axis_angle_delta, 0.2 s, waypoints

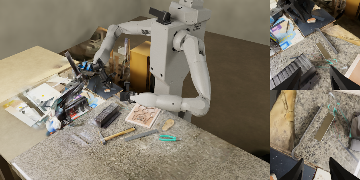R 422 -232 131, -28 43 -86, 76 65 8, 38. L 442 0 190, -16 -85 -50, -95 27 -17, 44. Camera 1234 1320 1295, -46 -68 -56, -83 56 0

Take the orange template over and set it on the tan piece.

right position: -0.6 -4.4 -2.0; rotation: -0.15 0.03 0.99 16.8; gripper: 4.7
left position: -0.1 0.0 0.1; rotation: -0.17 0.93 0.32 0.5; gripper: 4.5
